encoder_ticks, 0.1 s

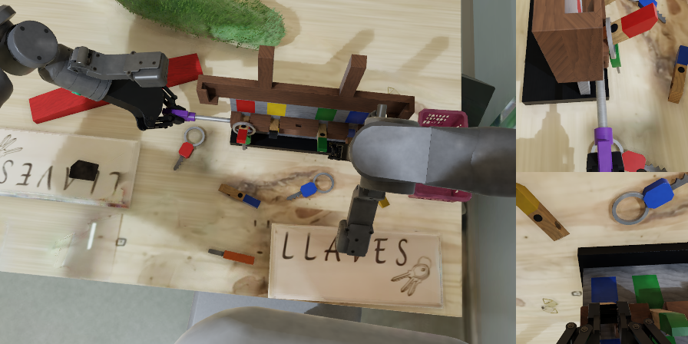R joints 102 24 -122 -110 -20 1 59, 387 -57 114, 31 2 -95, -6 100 0, 14. L joints -59 66 81 -81 -39 -1 -63, 413 238 93, 4 -71 -70, -100 -6 1, 10. Camera 130 53 841, 27 5 -96, 17 -99 0
3208,2321,665,793,1816,2056,2714,14,1374,2801,2966,1130,1602,2036,1328,10

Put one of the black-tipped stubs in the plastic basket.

3221,2352,658,753,1824,2038,2720,0,1374,2801,2966,1130,1602,2036,1328,1
